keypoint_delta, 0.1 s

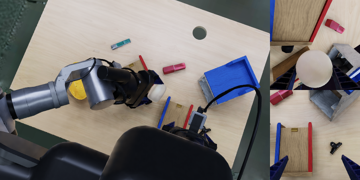R 171 1139 61, 18 85 49, 94 0 -35, 102. L 64 1133 182, 56 82 10, 55 -45 70, 65. Camera 1226, 0 99 16, 100 0 0

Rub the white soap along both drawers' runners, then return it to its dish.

R481508509495503498504501495 L492500497481516473523483534
